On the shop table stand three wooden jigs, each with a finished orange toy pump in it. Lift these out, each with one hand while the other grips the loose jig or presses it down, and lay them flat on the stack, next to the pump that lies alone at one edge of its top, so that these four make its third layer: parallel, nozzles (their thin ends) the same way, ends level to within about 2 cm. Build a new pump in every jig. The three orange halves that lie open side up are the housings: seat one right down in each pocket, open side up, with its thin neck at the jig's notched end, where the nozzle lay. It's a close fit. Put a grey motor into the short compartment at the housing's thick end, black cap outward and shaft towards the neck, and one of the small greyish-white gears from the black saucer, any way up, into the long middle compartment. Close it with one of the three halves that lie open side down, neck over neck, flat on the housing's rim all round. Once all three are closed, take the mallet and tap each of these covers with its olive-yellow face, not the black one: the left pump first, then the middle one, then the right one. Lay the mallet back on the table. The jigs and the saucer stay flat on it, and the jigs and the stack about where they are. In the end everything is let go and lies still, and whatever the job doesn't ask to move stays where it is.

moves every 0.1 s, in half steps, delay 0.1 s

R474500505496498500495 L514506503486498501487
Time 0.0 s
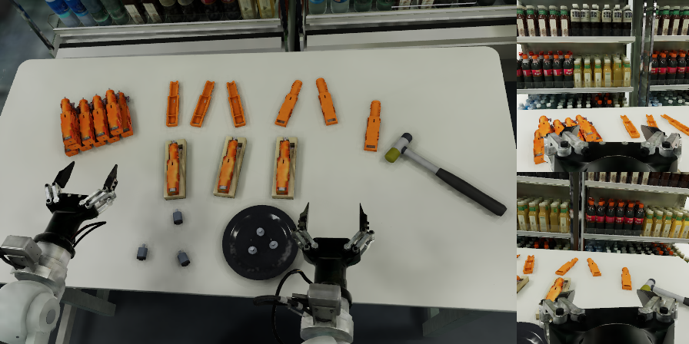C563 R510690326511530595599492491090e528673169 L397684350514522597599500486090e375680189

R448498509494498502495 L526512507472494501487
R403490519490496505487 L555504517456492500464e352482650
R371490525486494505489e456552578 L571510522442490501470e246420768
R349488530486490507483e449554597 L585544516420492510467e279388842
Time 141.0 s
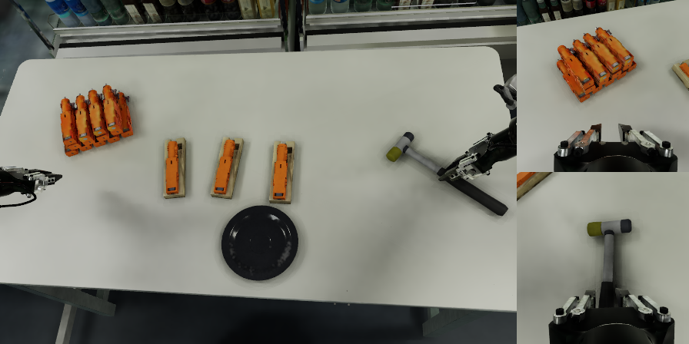C563 R566715346450586504559531575029e566617267 L368697349517585551595500468026e311600240

R530436502
R538416500
R530424502
R520444505
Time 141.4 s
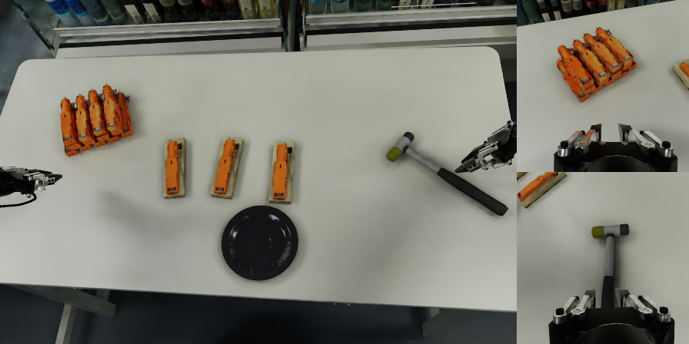C563 R571702346450586504559531575029e568612266 L368697349517585551595500468026e311600240

R510474497
R508492496
Re506504494
Re506508492
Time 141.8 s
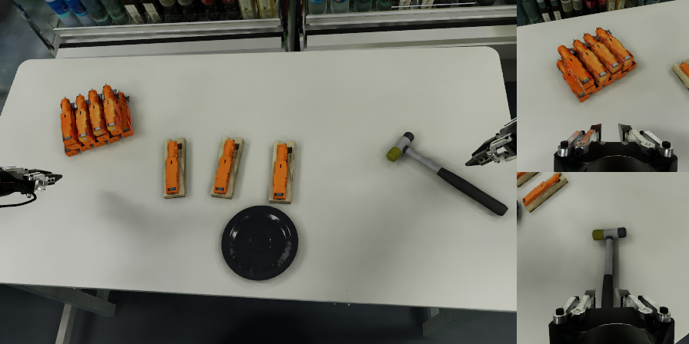C563 R573697346450587504559530575029e568607267 L368697349517585551595500468026e311600240

Re508508492
Re508508492
Re508508492
Re508508492
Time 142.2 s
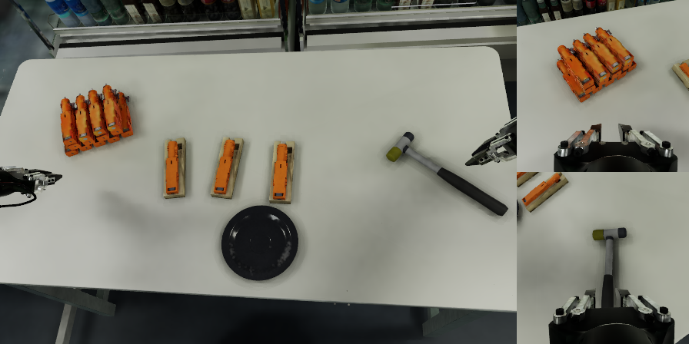C563 R573697346450587504559530575029e568606267 L368697349517585551595500468026e311600240

Re507510490
Re507510490
Re507510490
Re507510490
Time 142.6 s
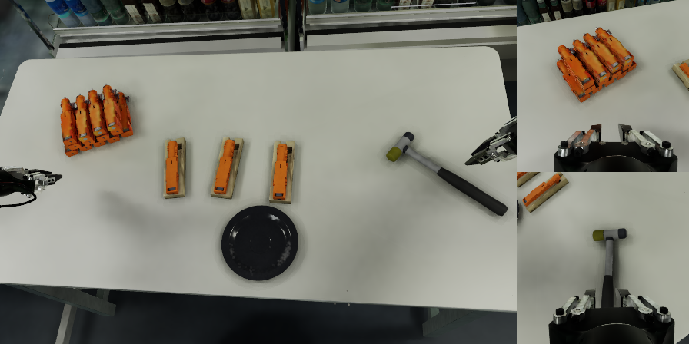C563 R573697346450587504559530575029e568606267 L368697349517585551595500468026e311600240

Re507510490
Re507510490
Re507510490
Re507510490
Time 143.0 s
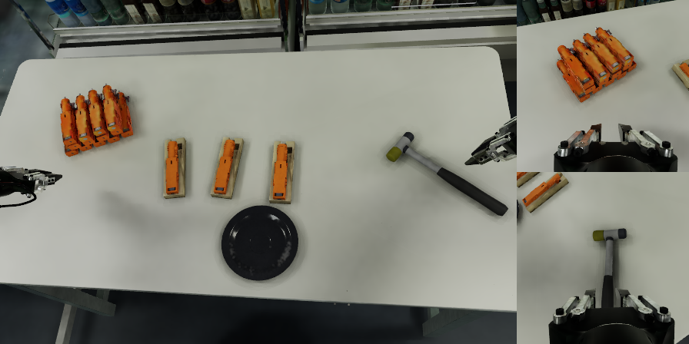C563 R573697346450587504559530575029e568606267 L368697349517585551595500468026e311600240

done
